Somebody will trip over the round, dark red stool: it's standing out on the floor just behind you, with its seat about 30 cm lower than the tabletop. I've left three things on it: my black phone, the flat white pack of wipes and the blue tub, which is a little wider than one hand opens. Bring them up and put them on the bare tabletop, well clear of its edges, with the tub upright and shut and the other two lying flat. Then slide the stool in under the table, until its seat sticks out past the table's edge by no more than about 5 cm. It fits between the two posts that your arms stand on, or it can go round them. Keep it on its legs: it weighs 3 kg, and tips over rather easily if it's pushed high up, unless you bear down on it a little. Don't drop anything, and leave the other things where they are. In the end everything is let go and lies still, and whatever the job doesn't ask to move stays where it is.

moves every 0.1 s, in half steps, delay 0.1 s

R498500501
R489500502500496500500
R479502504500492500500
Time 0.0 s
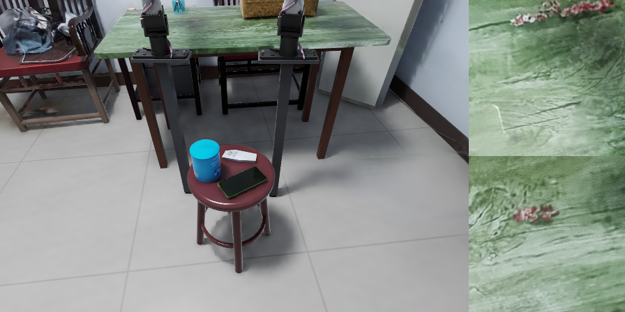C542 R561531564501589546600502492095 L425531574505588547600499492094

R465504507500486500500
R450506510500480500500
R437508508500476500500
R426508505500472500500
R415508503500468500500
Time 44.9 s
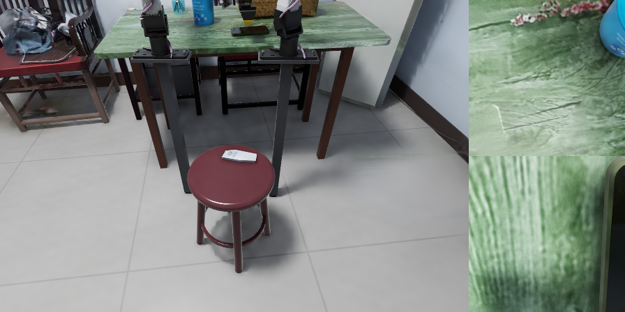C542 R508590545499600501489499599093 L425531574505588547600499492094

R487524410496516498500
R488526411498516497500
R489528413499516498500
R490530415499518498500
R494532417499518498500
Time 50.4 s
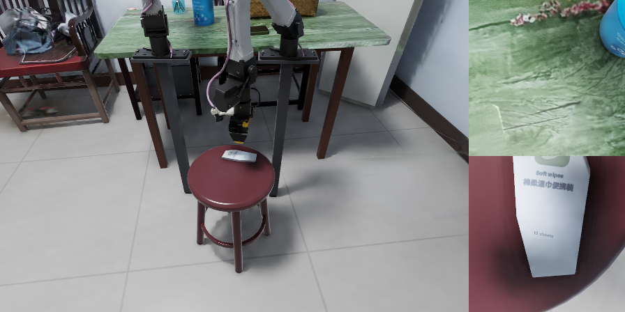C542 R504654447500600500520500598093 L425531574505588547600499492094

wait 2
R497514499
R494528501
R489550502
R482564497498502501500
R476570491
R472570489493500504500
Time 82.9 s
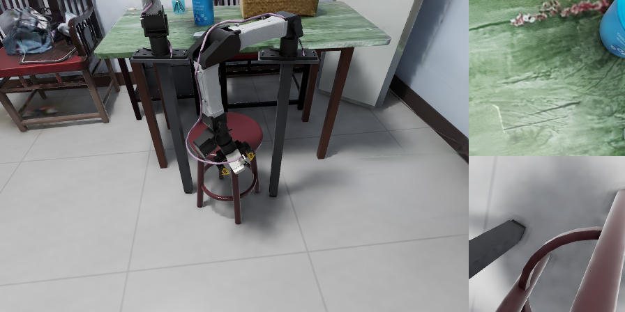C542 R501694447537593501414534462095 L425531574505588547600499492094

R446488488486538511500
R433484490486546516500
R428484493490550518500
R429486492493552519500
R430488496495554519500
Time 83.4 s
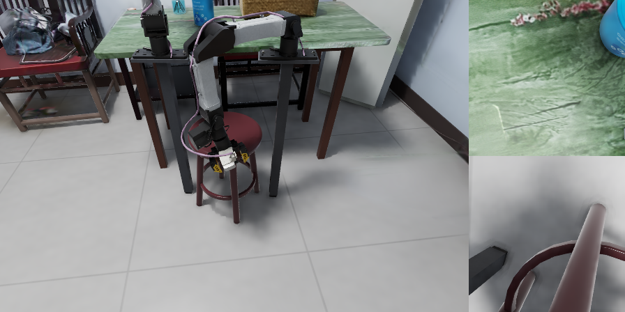C542 R493693446530595486407526475095 L425531574505588547600499492094

R429490499498554520500
R454500514507542512500
R481512530515532505500
R507518550520522497500
R526522566525516494500
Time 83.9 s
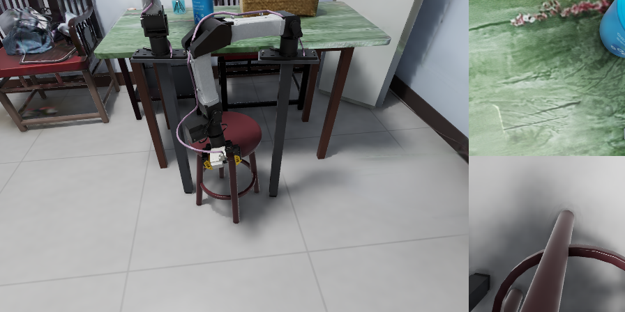C542 R486692445518596479402517493095 L425531574505588547600499492094

R544526588529512489500
R563528607533510485500
R567526614533506485500
R572524618532502483500
R574520614529498482500
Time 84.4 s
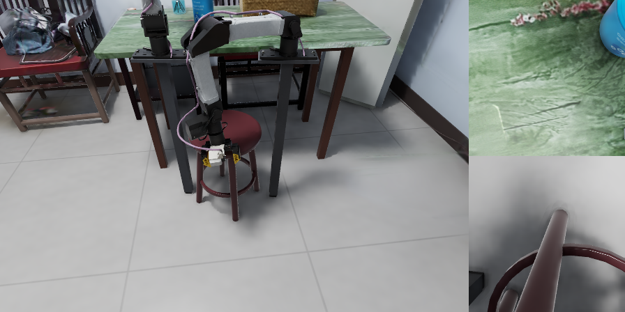C542 R485692450515597479401515497095 L425531574505588547600499492094

R573520608527496483500
R570520600524496485500
R565518591522494486500
R559520586519494489500
R556518583517494490500
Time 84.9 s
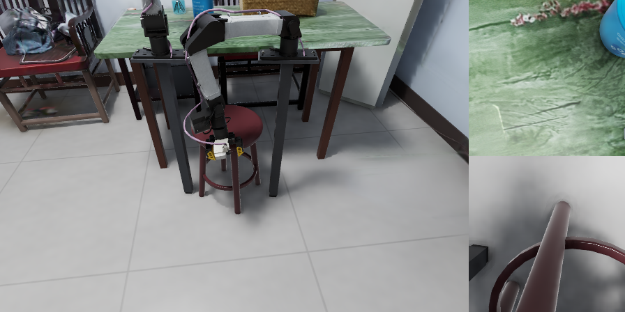C542 R488693460516597483401516494095 L425531574505588547600499492094

R550516582515492491500
R546514582516492492500
R542516580516490495500
R536514579517488497500
R535516577514488496500
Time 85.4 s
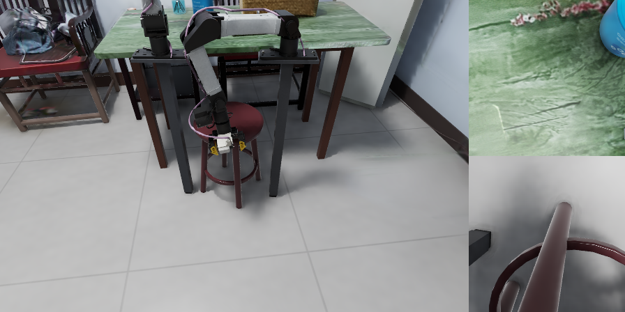C542 R491693469517597483402516491095 L425531574505588547600499492094

R531514577515488498500
R527512579515488498500
R525512576516488500500
R522512564516488500500
R518510557516488500500
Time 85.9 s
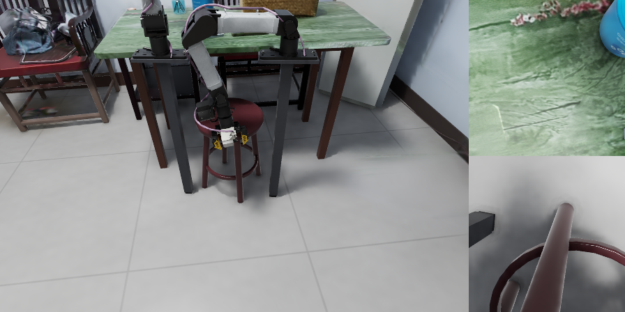C542 R494693478518597483402516487095 L425531574505588547600499492094

R514510550516490500500
R511510549515490498500
R509510549516492500500
R507510545516492500500
R507510545514494501500
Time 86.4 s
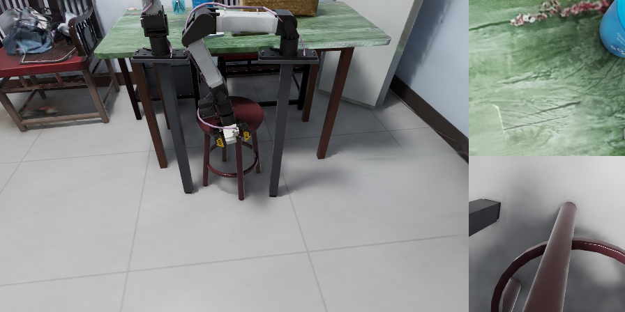C542 R495692482520597484403517483095 L425531574505588547600499492094

R505514546514494501500
R504514545515494502500
R502514538515496502500
R502514534517496501500
R500514531515496502500
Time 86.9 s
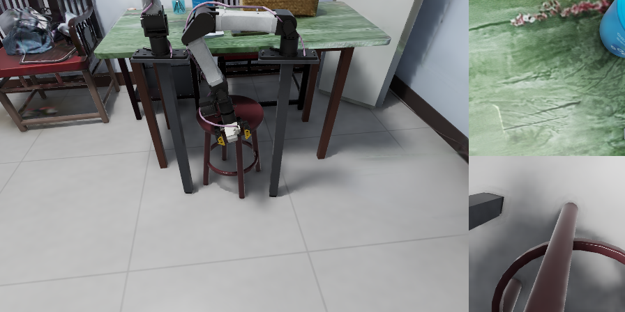C542 R496692484520597484403517481095 L425531574505588547600499492094

R500514531515498502500
R500500500500500500500
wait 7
R503500482500500500460
R505500462500500500460
R501502467507516503460
R493502476511532507460
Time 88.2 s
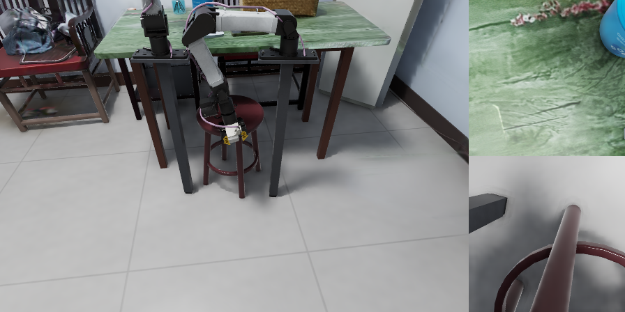C542 R498692483522597486404519480052 L425531574505588547600499492094

R485502479512546512460
R476502477512552516471
R468500470511554519487
R466500467511556522500
R464500468509558523500
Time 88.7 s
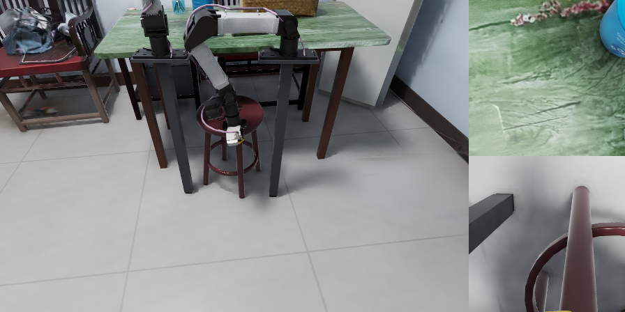C542 R501692481516599494402516509000 L425531574505588547600499492094

R461498467509558523500
R460498473508558525500
R458498477508558525500
R459496483507558524500
R459496487509558523500
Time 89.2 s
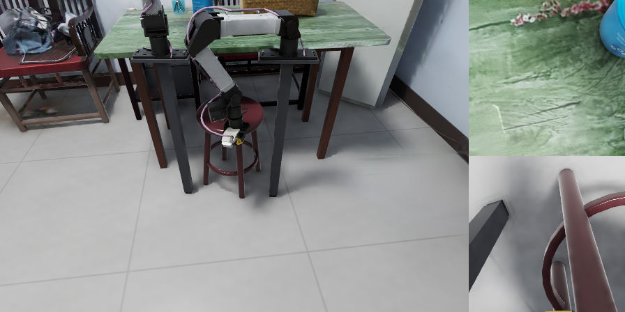C542 R500692480507600501408506538000 L425531574505588547600499492094

R460496489509558523500
R462496488509556523500
R463494485509556523500
R463494482509556523500
R465494481509556523500
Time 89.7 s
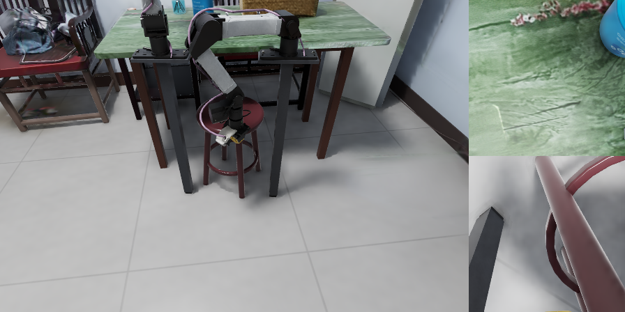C542 R499691482501599511424494565000 L425531574505588547600499492094

R463494482509556523500
R463494485509556523500
R463492485509556523500
R464492487511556522500
R464492487511556522500
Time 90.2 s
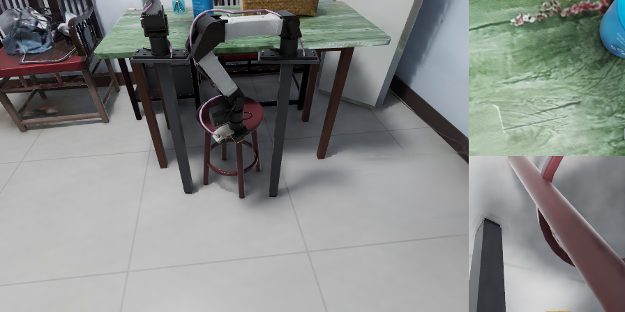C542 R498691484499597522449480584000 L425531574505588547600499492094

R464490487511556522500
R465490489511556522500
R468488489511556522500
R468488489514554522500
R469488488509540518500
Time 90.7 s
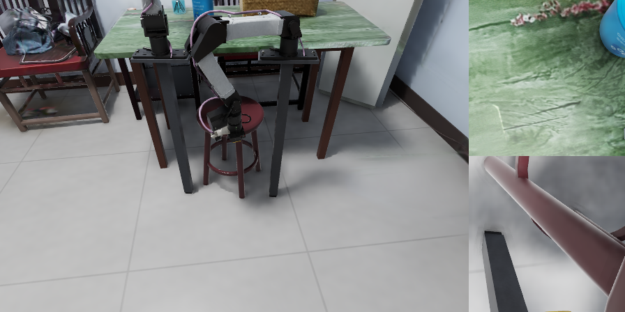C542 R497691485500595532480468593000 L425531574505588547600499492094

R472488489507526515500
R474490488502514511500
R476490487501508509500
R476490487501504509500
R476490487501502509500
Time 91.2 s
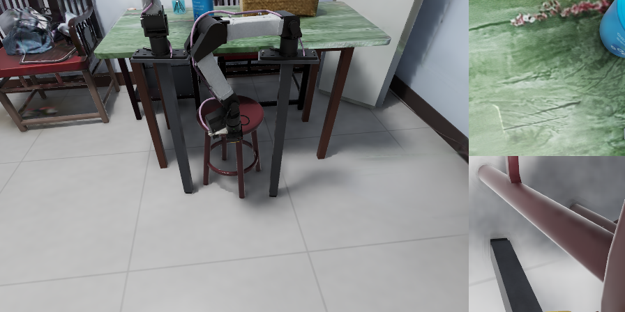C542 R496691485501594535493465593000 L425531574505588547600499492094

R477490489500502507500
R477492486500500507500
R479496485497500507500
R484500486496500505500
R492502491
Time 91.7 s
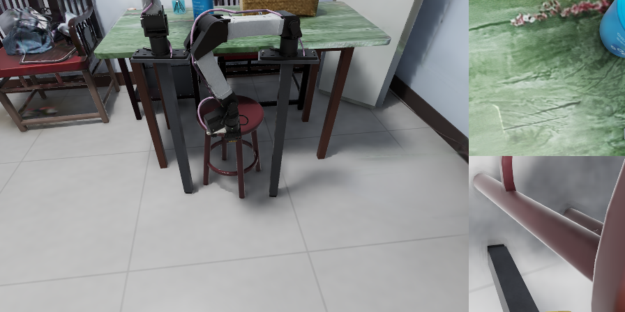C542 R494689485499593537495463593000 L425531574505588547600499492094

R497502495
R500502496
R500502496
R500502496
R500502496
R500502496
R500502496
hold
R501498502
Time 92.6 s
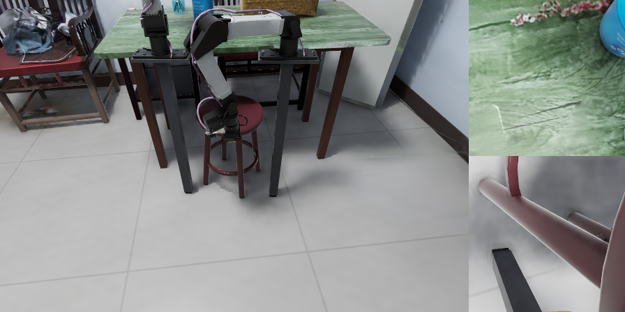C542 R493689484498593536496464593000 L425531574505588547600499492094

R500500507
R500500512
R499500514
R506502525502498496500
R512502535504498495500
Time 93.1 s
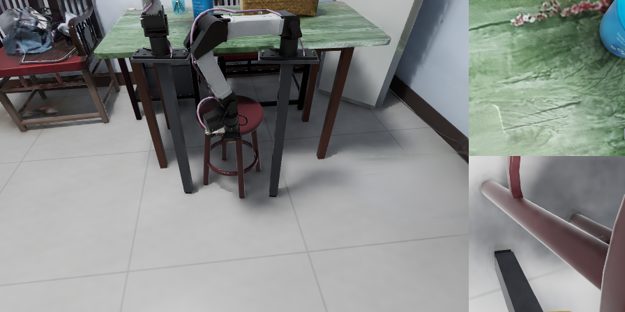C542 R493689485498593536497464593000 L425531574505588547600499492094

R517504546506498494500
R520508556507498493500
R521506569513498494500
R523504584517500494500
R523502591520498495500
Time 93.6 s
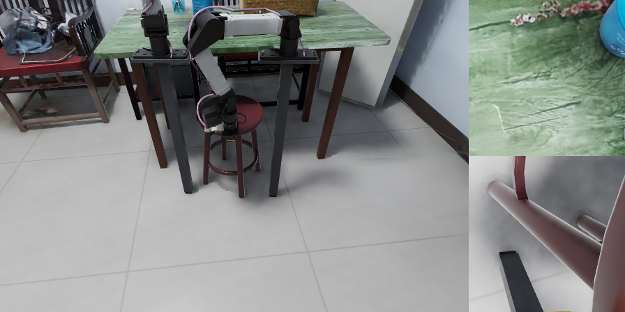C542 R491689488498595531498469595000 L425531574505588547600499492094

R526500592522496494500
R528502591522496494500
R528504591521496492500
R529504590521494492500
R529504590521494492500
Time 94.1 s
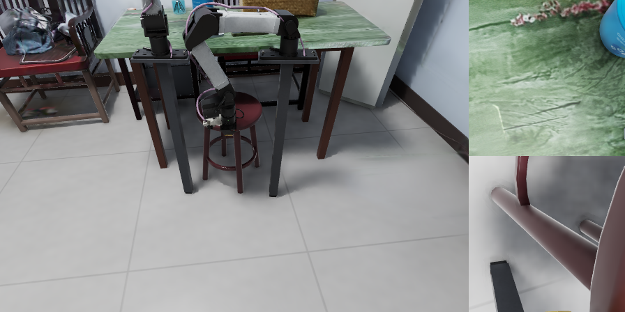C542 R489689496496595530500470595000 L425531574505588547600499492094

R533502588523494491500
R535498584522496489500
R534502598523494488500
R531506608522496489500
R527502601524496490500
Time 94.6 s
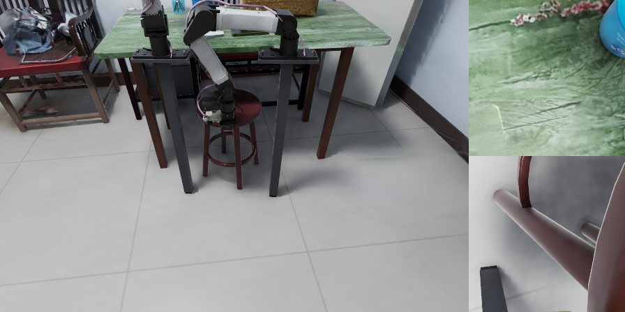C542 R488689503496595530501470595000 L425531574505588547600499492094

R523502584523492491500
R520498572518492491500
R519502573516494492500
R517500574517496494500
R513500572518498496500
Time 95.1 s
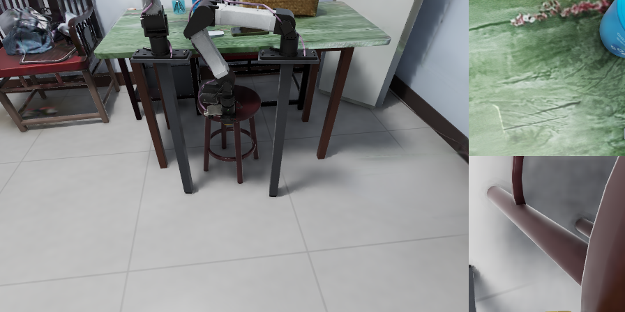C542 R489688514497595532499468595000 L425531574505588547600499492094

R514500564518498496500
R509500558517496497500
R506500555518498498500
R505500553518498498500
R504498552518500498500
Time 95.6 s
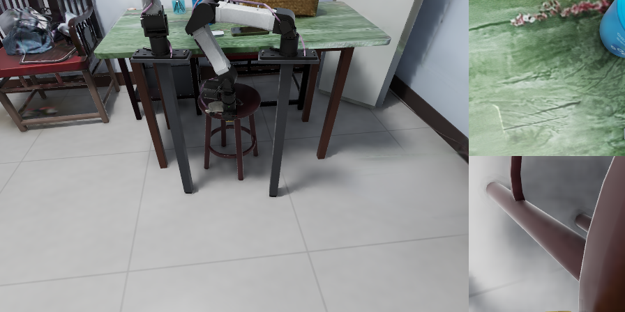C542 R490688519498595532497468595000 L425531574505588547600499492094

R504498552518500498500
R503494547516502500500
R501494544517502501500
R499494540517502501500
R498496539517502501500
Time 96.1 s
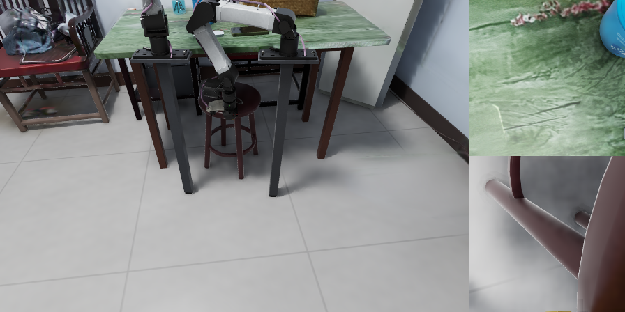C542 R491688521499595532496468595000 L425531574505588547600499492094

R498496539517502501500
R498496539517502501500
R500500500500500500500
hold
hold
R491500505
R491500505
R493500504
R495500503
R497500502
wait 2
R500498493500500500540
R503494482500500500540
R503488470504500500540
R501482467510504501540
